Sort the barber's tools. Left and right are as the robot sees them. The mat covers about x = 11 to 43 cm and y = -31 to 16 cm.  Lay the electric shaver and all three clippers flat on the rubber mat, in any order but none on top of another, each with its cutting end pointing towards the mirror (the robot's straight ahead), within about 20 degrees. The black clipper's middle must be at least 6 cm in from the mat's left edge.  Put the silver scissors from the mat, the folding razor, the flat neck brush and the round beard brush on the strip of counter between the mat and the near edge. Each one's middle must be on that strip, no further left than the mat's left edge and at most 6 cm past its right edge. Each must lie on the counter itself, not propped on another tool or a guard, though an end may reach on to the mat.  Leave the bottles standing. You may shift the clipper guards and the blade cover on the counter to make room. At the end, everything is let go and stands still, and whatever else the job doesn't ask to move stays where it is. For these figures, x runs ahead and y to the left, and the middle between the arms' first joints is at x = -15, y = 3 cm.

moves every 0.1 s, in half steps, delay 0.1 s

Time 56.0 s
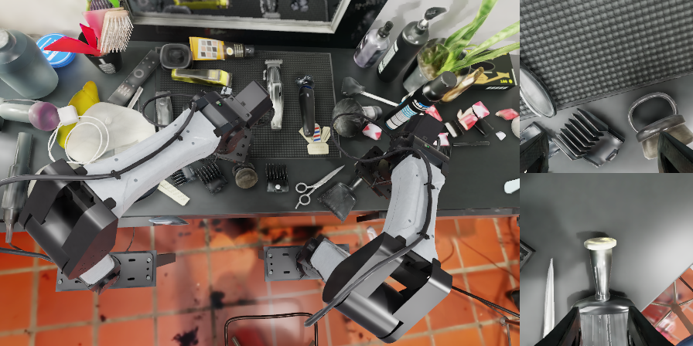C575 R584684293510599509570500428032 L498683310503599514598500481071

R480440475504498498528 L394494609498426500475
R478462472502498500513 L414510584498446502488
R482472477500500502500 L436518564500464502500
R491482491 L470508534502482502500
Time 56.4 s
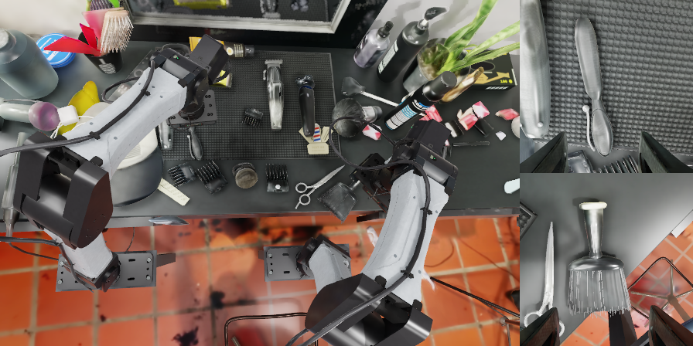C575 R579676286510599509570500428059 L480685325497599511599501516047

R498488502 L490496523504492500500
R502492506 L501486520508496499500
R501492508 L503486518508496499500
R501492508 L501486518506496498500
